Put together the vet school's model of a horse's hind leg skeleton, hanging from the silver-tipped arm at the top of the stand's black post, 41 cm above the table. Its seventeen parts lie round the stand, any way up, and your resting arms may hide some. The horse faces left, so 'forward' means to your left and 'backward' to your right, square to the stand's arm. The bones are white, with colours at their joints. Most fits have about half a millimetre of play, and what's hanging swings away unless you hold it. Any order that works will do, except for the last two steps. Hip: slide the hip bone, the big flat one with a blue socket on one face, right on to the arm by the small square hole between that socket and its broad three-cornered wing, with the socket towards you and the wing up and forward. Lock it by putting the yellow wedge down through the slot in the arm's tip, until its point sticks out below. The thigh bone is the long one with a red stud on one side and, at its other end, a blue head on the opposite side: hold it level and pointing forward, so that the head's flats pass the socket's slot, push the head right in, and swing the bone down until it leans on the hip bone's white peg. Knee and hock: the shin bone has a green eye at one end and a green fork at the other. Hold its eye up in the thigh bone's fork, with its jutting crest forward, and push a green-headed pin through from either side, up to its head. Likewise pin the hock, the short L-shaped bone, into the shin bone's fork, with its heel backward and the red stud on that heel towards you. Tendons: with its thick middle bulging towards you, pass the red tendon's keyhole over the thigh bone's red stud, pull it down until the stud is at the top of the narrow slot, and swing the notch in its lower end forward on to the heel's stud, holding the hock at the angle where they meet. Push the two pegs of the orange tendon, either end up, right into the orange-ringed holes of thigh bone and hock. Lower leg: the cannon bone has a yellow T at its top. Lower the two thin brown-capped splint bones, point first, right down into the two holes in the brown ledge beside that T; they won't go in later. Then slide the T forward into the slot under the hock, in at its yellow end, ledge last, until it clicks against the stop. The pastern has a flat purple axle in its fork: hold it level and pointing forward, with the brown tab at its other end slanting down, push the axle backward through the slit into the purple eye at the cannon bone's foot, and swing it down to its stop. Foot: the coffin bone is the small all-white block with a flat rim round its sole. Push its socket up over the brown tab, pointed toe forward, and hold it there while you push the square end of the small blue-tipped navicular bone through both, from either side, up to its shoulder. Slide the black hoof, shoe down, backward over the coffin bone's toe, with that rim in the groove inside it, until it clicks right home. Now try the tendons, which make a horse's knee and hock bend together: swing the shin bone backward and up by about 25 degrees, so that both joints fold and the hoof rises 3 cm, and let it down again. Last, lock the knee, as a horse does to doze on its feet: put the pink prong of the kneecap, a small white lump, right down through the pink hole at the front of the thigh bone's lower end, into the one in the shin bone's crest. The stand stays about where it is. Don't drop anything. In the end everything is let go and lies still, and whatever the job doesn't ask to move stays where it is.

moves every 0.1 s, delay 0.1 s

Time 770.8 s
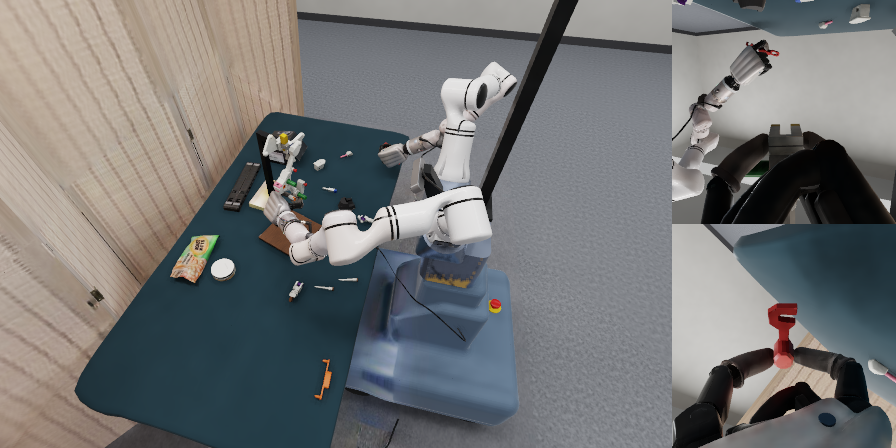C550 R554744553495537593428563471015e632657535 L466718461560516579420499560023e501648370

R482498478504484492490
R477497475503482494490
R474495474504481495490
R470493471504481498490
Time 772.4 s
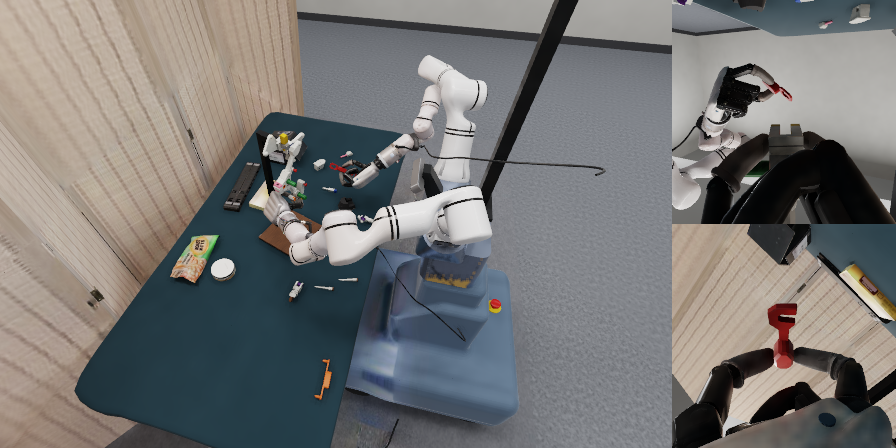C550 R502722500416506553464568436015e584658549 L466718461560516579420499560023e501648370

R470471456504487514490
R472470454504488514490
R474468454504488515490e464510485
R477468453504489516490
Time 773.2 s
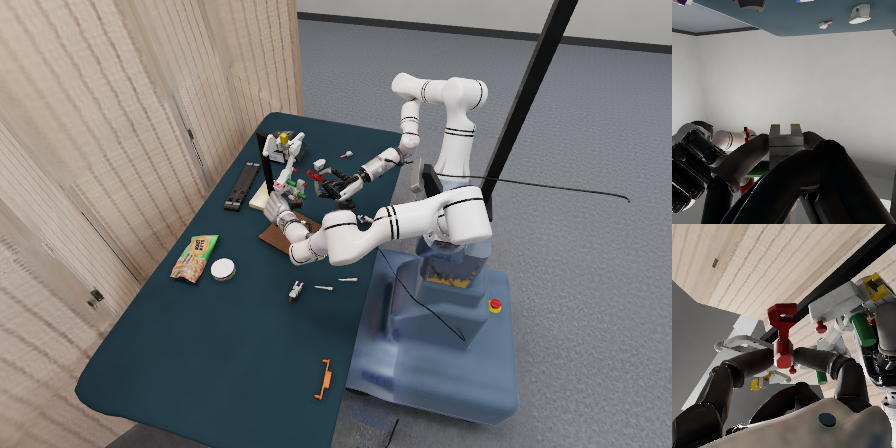C550 R483698464410462522458561433015e561667538 L466718461560516579420499560023e501648370

R491473466505494513490
R490485485503497508490
R488494500
R488499508
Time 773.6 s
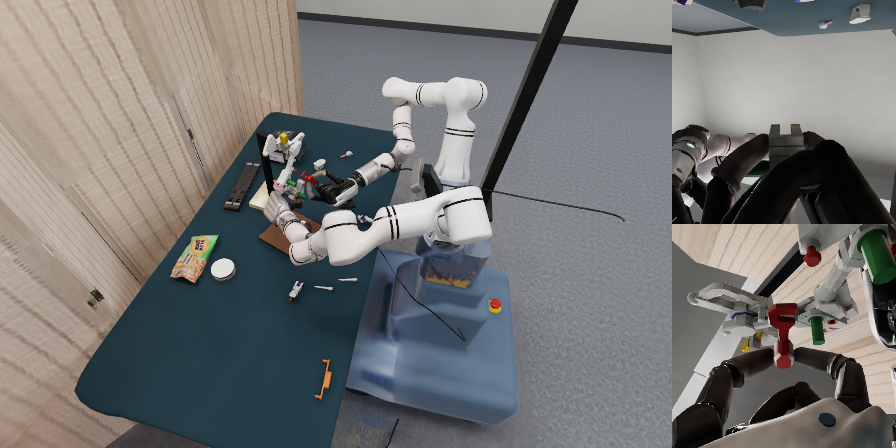C550 R479690454415449514454558433015e553667533 L466718461560516579420499560023e501648370

R489498506
R492498504
R495497502
R498498500
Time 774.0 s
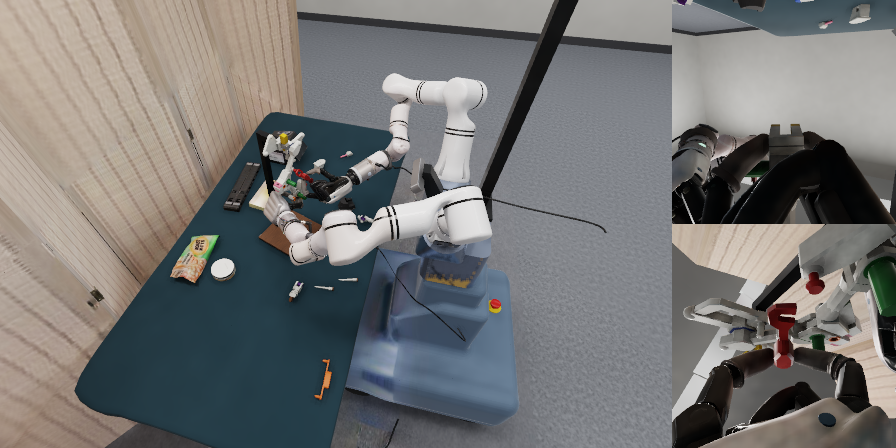C550 R475690457415449514453559434015e553666534 L466718461560516579420499560023e501648370

R499498500
hold
hold
hold
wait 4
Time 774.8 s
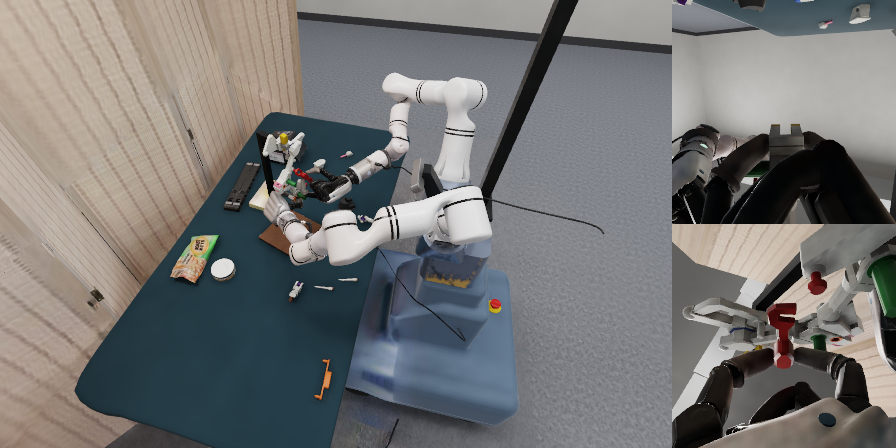C550 R475690457416448514453558434015e553665534 L466718461560516579420499560024e501648370

L500499501501501500490
L501499501503501499490
hold
hold
hold
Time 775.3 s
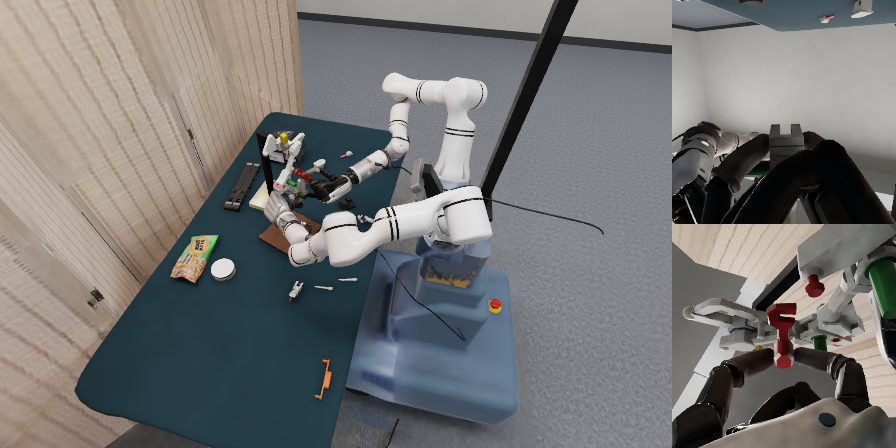C550 R475690457416448514453558434015e553665534 L466718461560514579421498561024e501649370

hold
R498500502500500499490
R496500504500501498490
R497500503
R498501501
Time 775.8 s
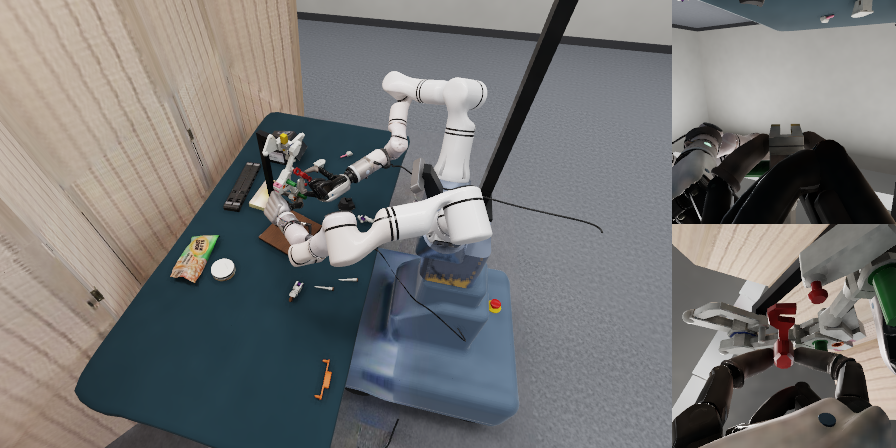C550 R474689458415449514454559434015e553664534 L466718461560513579421498561024e501649370

R497501502
R497500503
R498499502
R498500502
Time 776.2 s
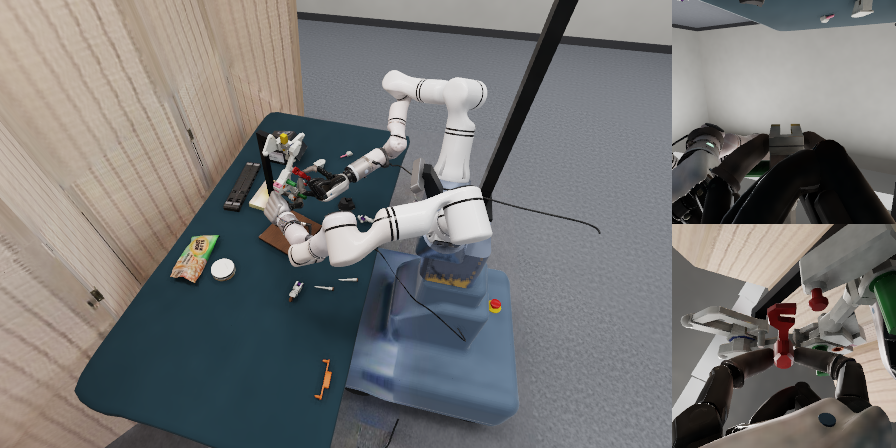C550 R473689459415449514454559434015e553663534 L466718461560513579421498561024e501649370

R497501502
R497500503
R497500502
R498500502
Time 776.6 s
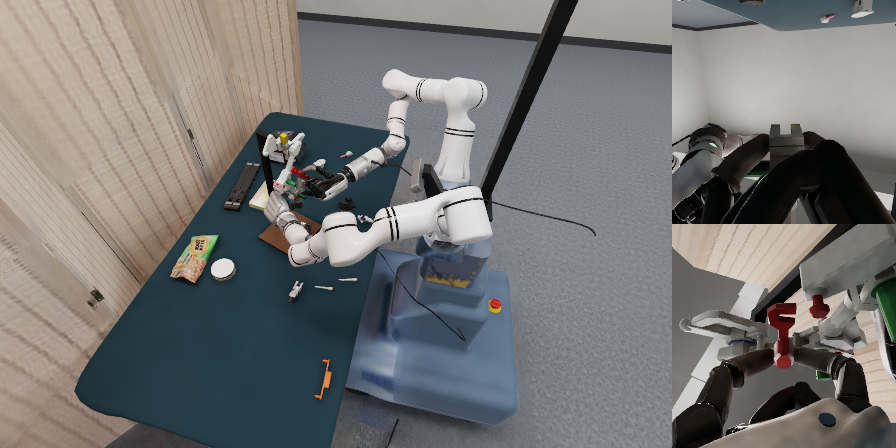C550 R472690459415450514454559434015e553663535 L466718461560513579421498561024e501649370

hold
hold
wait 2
R501502501
R501503501
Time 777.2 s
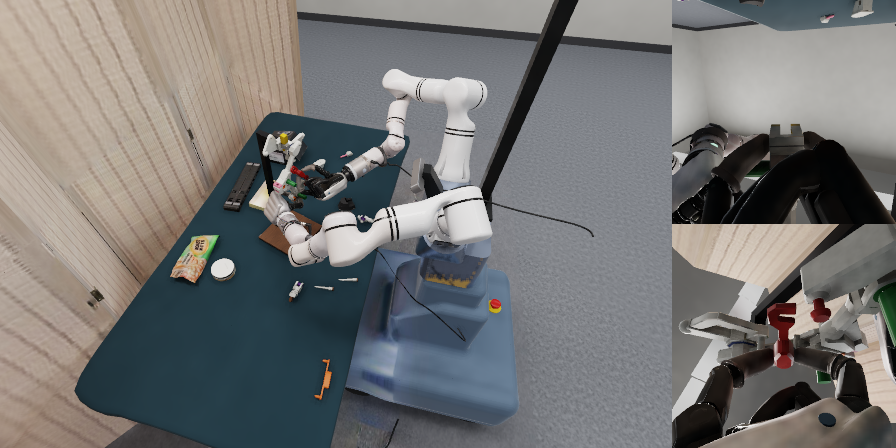C550 R471689460415449514454559434015e553663535 L466718461560513579421498561024e501649370

R501505502
R502505502
R503505502
R502505502
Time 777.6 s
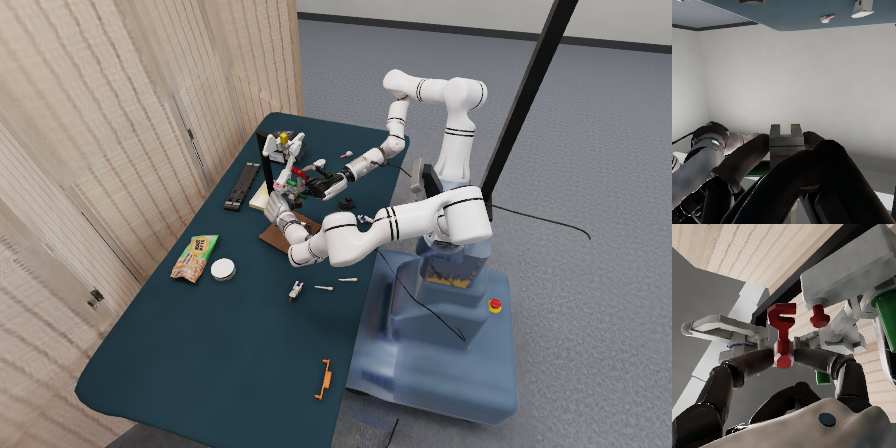C550 R472690460415449514454559434015e554663535 L466718461560513579421498561024e501649370

R502505502
R502505502
R502504501
R501502500
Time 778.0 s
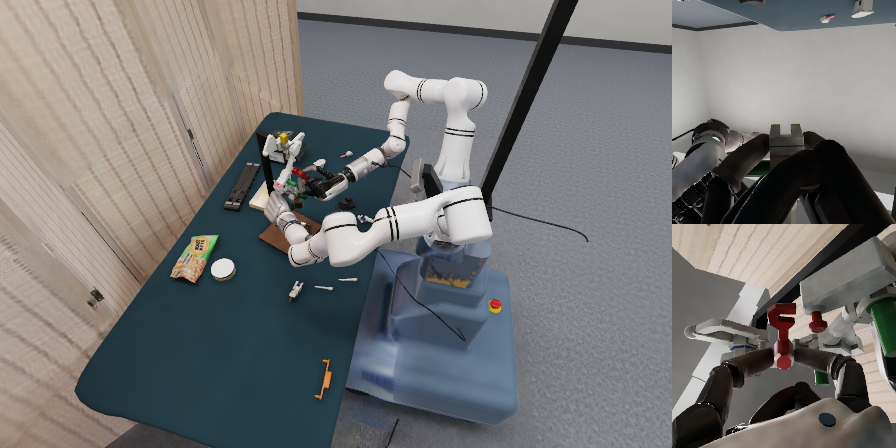C550 R472691461415449514454559434015e555664535 L466718461560513579421498561024e501649370

R501502500
R501502500
R501502500
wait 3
R500502499498501501490
R500501499496502502490
R499501499496502502490
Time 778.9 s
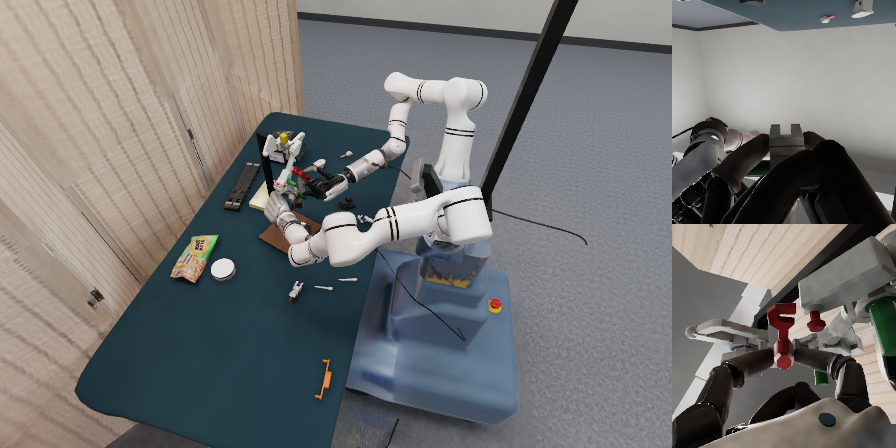C550 R472692461416448516452557433015e555666535 L466718461560513579421498561024e501649370

R499502499496501502490
R499502499495500503490
R499502499496500503490
R499501499496500503490
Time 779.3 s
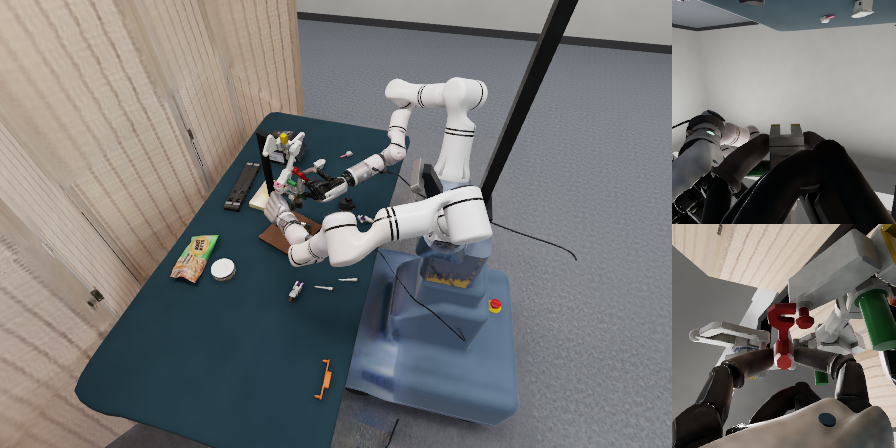C550 R472692460418447520450551430015e556671533 L466718461560513579421498561024e501649370

R499501499496500503490
R499501499496501503490
R499501499496501503490
R499501499496500503490
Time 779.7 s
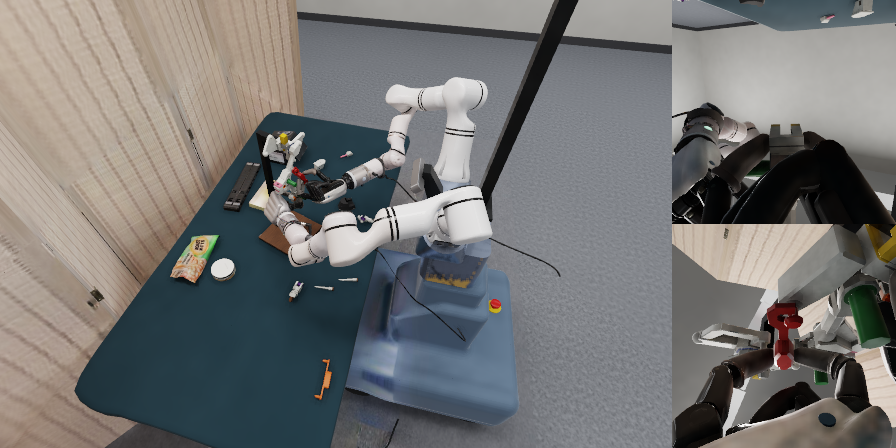C550 R472692460420445523448546428015e557674531 L466718461560513579421498561024e501649370

R499501499496500503490
hold
hold
hold
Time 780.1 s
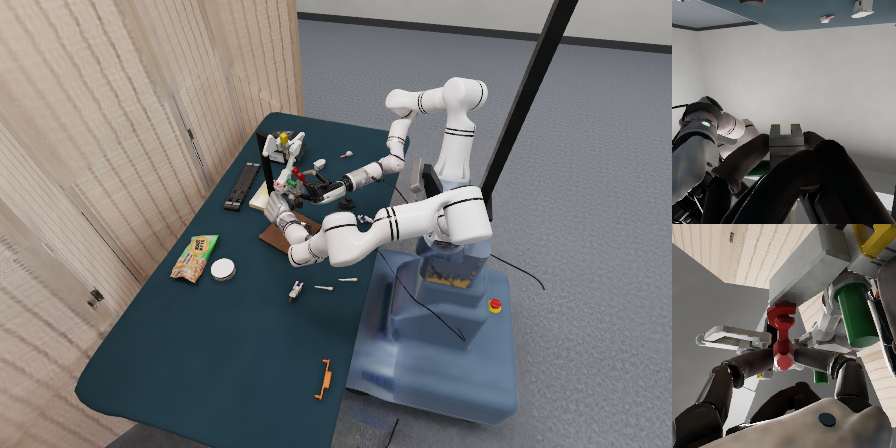C550 R471693460422443526446541426015e557677529 L466718461560513579421498561024e501649370

hold
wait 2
R500500500500500500518 L500500500500500500519
R500500500500500500518 L500500500500500500519
R500500500500500500513 L500500500500500500512
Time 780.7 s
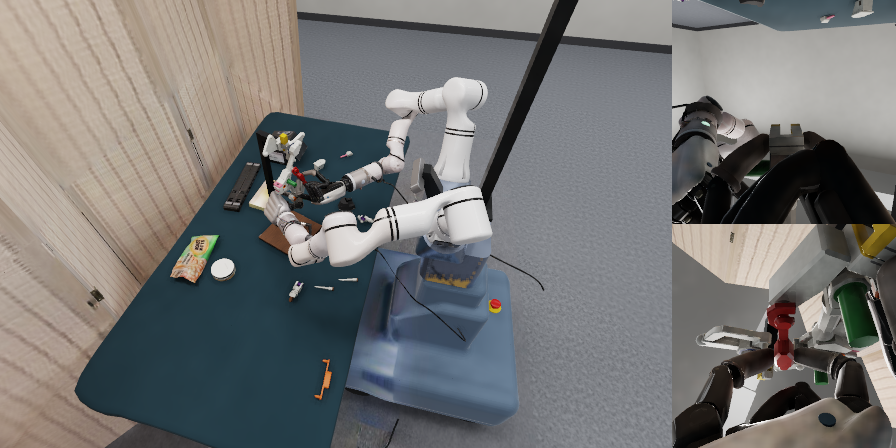C550 R471693460422444526447541426017e557677529 L466718461560513579421498561026e501649370

R500498500500500500505
R499497501
R499497501
R499498501
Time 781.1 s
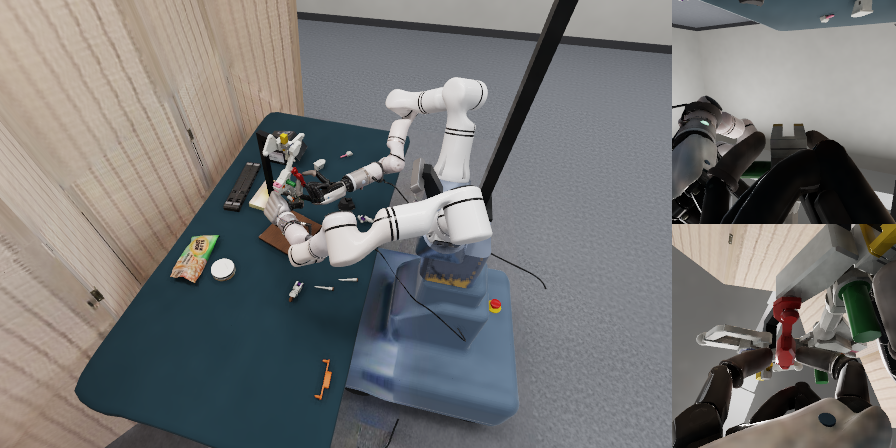C550 R472693460421444526447541426020e558677529 L466717461560513579421498561031e501649370

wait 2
R505503498 L497499495
R510506496 L493499491
R513510495 L490499487
R512509496 L491499487
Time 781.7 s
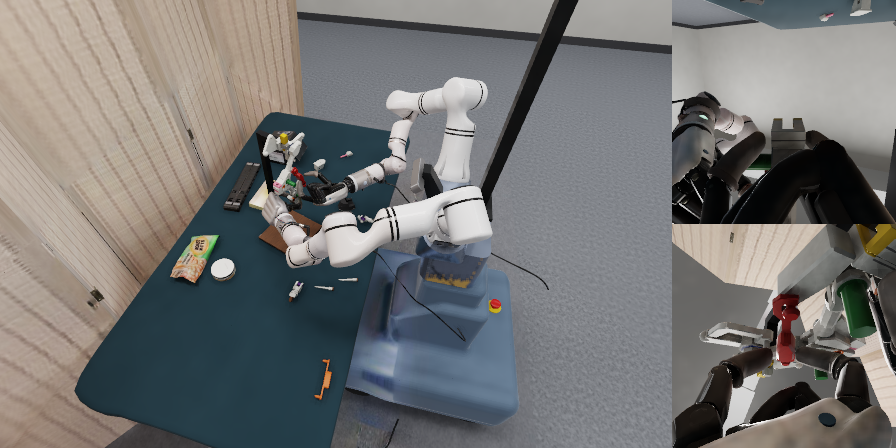C550 R473694459421444525447541426020e558678529 L465717460560513579421498561031e501649370

R511508496 L492499489
R507505498 L496500494
R506504498 L497500495
R505504499 L497499494
